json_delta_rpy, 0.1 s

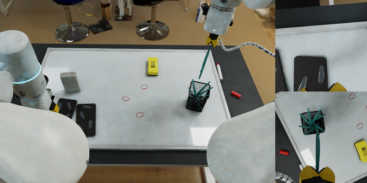R 768 -279 263, 0 0 -100, 46 89 0, 6. L 594 350 69, 0 0 -100, 19 98 0, 24. Camera 61 34 836, 64 -3 -77, -3 -100 1

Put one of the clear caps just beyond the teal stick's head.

{"right": {"position": {"x": -0.7, "y": 4.0, "z": -0.1}, "rotation": {"roll": 0.0, "pitch": 0.0, "yaw": -1.1}, "grip": 0.00}, "left": {"position": {"x": -1.2, "y": 0.9, "z": -2.0}}}
